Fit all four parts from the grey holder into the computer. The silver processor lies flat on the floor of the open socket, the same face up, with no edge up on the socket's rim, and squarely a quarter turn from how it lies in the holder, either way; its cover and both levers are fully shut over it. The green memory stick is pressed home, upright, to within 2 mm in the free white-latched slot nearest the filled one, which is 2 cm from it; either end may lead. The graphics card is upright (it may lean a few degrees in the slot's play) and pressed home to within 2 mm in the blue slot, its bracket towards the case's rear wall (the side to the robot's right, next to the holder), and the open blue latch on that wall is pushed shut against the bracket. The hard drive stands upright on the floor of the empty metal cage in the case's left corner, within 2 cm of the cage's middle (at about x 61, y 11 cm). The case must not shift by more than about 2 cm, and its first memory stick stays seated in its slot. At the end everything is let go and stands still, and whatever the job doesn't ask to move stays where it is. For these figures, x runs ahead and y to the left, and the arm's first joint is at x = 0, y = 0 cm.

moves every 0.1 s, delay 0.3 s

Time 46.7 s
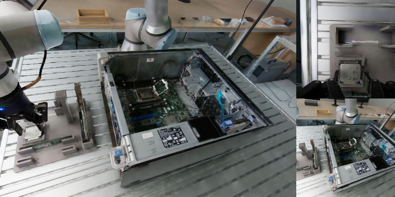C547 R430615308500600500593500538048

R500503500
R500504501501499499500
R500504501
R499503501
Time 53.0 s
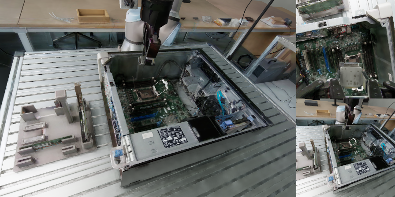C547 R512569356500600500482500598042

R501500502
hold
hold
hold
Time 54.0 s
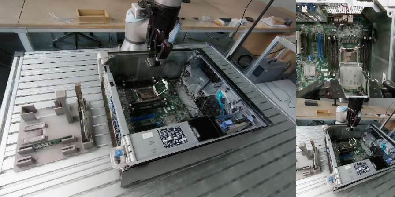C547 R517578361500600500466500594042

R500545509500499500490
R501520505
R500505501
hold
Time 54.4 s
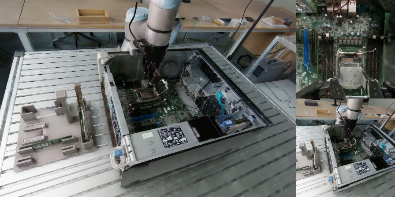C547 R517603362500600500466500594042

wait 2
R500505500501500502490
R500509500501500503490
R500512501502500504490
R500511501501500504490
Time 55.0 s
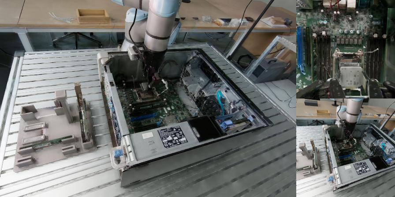C547 R517606363500600500465500594042

R500511501501500504490
R500507501
R500506501501500502490
R500506501
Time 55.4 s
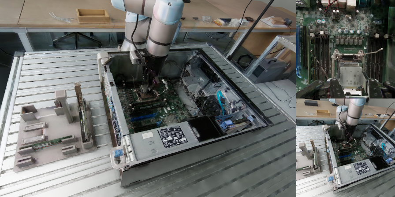C547 R517610363495600501465497594042

R500508501501500502490
R499505501
R500505501
R500505500
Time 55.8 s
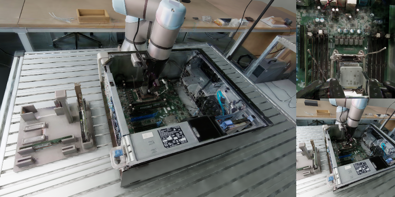C547 R517613363492600502465495594042

R500505500
R500503500
R500502501
R500502501
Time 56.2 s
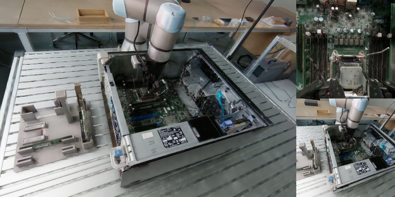C547 R516614363492600502465495594042

R500502501
R501502501
hold
R502501501
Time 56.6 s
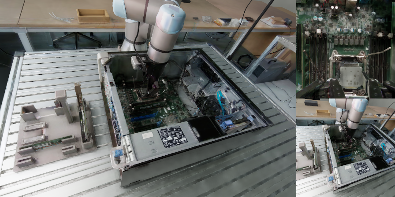C547 R516615363492600502465495594042

hold
hold
hold
R501500501500500500514
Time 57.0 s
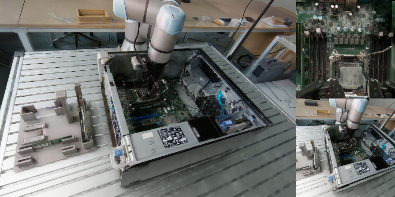C547 R517616364492600502465495594042

R501500501500500500507
R500500500499500495507
R499500499498500491500
R499500499496500491500
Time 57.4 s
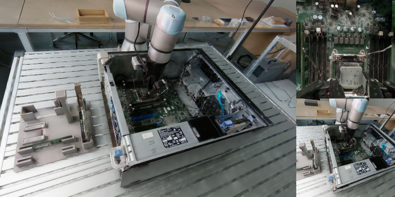C547 R517616364492600502465495594047

R500500499495500495500
R501499498496500498492
R500499497498500500492
R501499497500500500492
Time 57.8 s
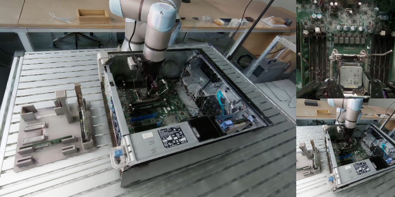C547 R517616364500600500465501594049

R500500497
R500500498
R500500499
R501499498
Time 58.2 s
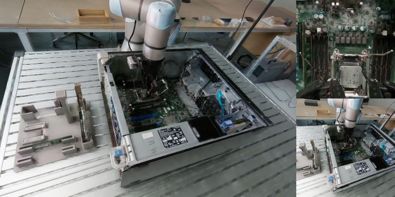C547 R517616363501600497465503594041

R501499498
hold
R500498501
R499497501
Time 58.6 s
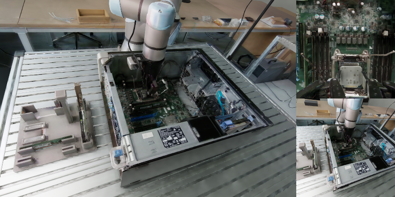C547 R517616362501600497465503594041

R499497501
hold
hold
hold
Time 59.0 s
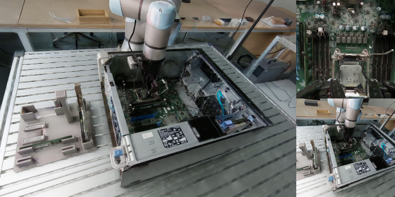C547 R517615363501600497465503594041

hold
R500496500
R500493500
R503487502501501501460
R507484503502501501460
R519477507502501501461
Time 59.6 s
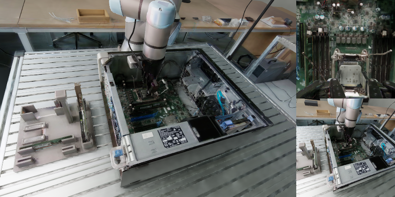C547 R517614363501600497465503594041

R529473510502500501478
R538470513501500501495
R540470513
R537474511
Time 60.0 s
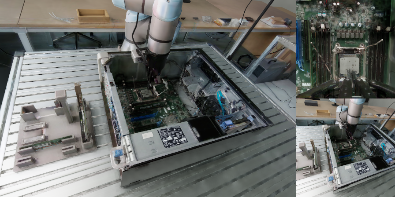C547 R522608364501600499466501594002

R532477510
R518487506
R507494503
hold
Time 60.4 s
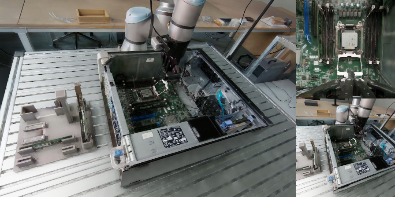C547 R535597369500600500466500594000

hold
R505513500
R513535503
R517545507
R511529506
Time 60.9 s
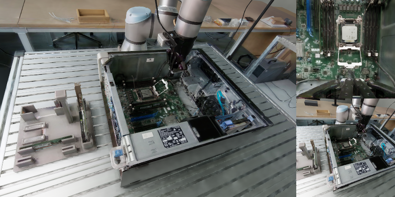C547 R539595370500600500466500594000

R503509503
hold
hold
hold
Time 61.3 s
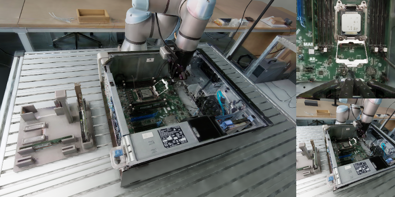C547 R543607372500600500466500594000

hold
R495498499
R490496497
R486494495
R486493494
R485492493
R488494494
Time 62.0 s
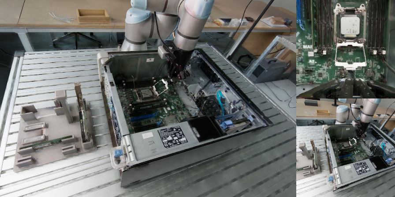C547 R541606371500600500466500594000

R488495495
R488495495
R485494494
R485495494
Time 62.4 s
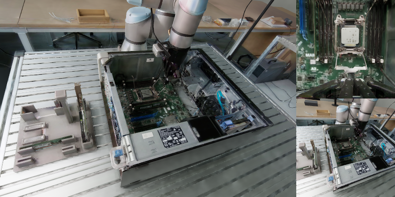C547 R536604369500600500466500594000

R485495494
R485495494
R485495493
R488496495
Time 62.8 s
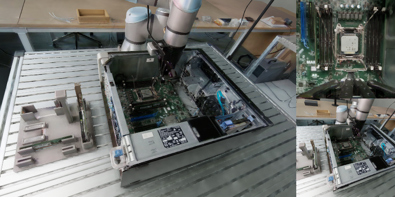C547 R531602368500600500466500594000

R488500495
R488504495
R486507494
R487508495
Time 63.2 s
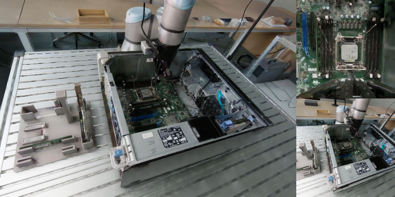C547 R526601366500600500466500594000

R486508495
R487508495
R487508496
R489507497
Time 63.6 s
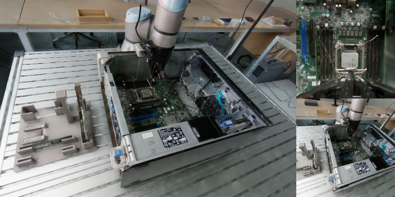C547 R521603364500600500466500594000

R491508497
R494508497
R495509498
R496508499
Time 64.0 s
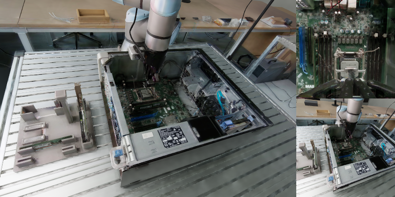C547 R517606362500600500466500594000

R496507499
R496506498
R496506498
R497506499
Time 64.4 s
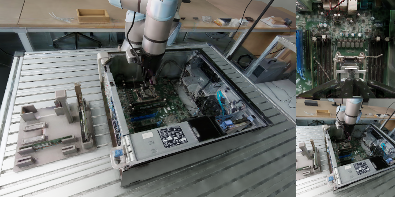C547 R515609362500600500466500594000

R498505499
R498504499
R498504499
R497504499
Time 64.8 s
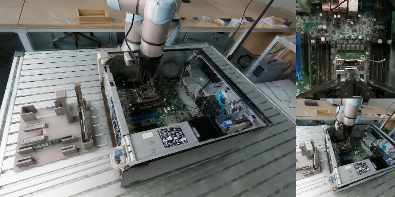C547 R514611361500600500466500594000

R498503499
R499502499
R499502500
R499503500
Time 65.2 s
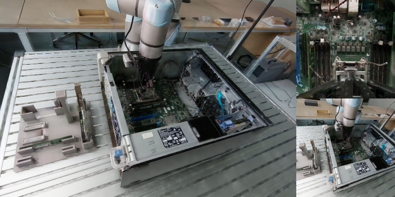C547 R513612361500600500466500594000

R499503500
R500503499
R499503499
R499503500
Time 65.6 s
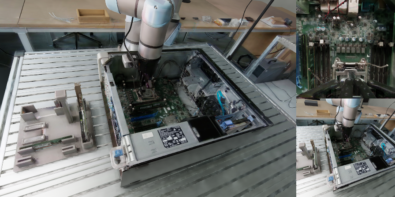C547 R513613361500600500466500594000

R499503500
R500503500
R499503499
R499503500
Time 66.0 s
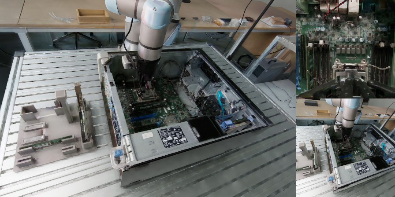C547 R512614361500600500466500594000

R499502499
hold
hold
hold
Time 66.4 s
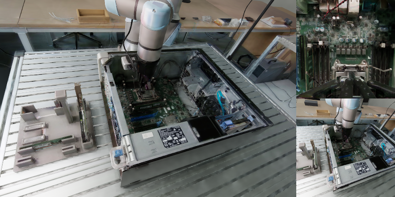C547 R512615361500600500466500594000

hold
R497487499
R495475499
R481467495500500500526
R469470492500500500526
R472480493500500500524
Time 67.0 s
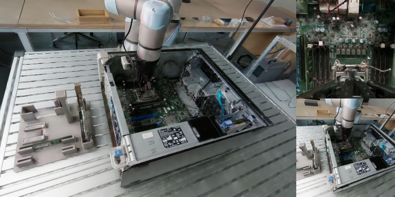C547 R512612360500600500466500594000

R485490497500500500510
R494497499
R494497499
R495497499
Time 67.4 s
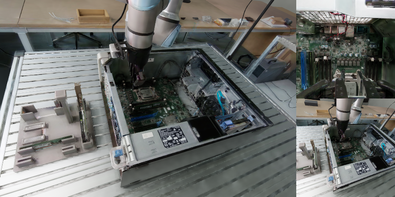C547 R503603358500600500466500594026

R496498500
R497498499
R497498500
R497498499
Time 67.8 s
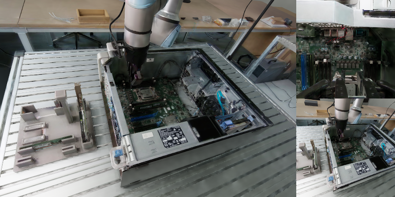C547 R501602358500600500466500594025

R497498500
R497498499
R497499500
R497499500
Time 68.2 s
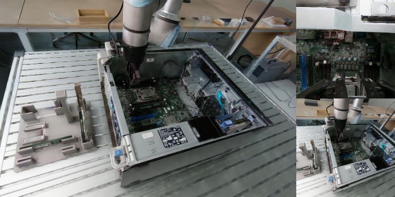C547 R500602357500600500466500594025

R498499500
R498498500
R497498499
R497498500
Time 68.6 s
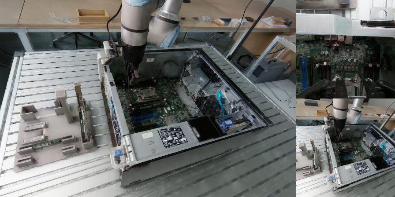C547 R499601357500600500466500594025

R497498499
R498499500
R498499500
hold
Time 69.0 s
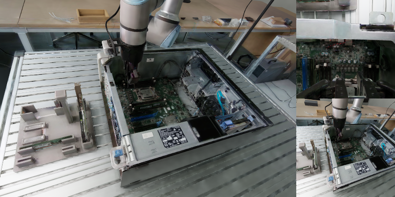C547 R498601357500600500466500594025

hold
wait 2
R500500501500500500522
R500501501500500500522
R501502501500500500521
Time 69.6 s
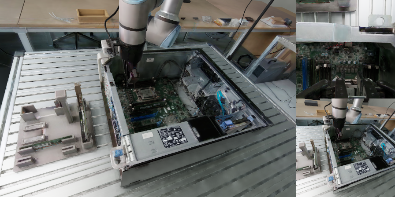C547 R498600357500600500466500594025

R503502501500500500507
R508502503
R513502505
R516501505
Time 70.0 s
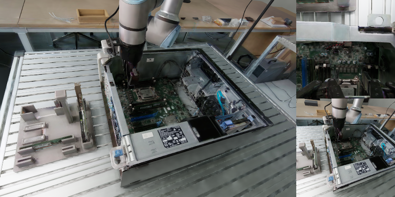C547 R498601357500600500466500594047

R516501505
R516501505
R516501506
R514501505
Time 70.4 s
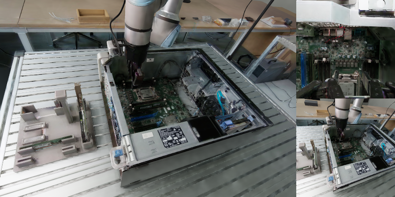C547 R502601359500600500466500594047

R514503505
R514505505
R515505505
R515505505
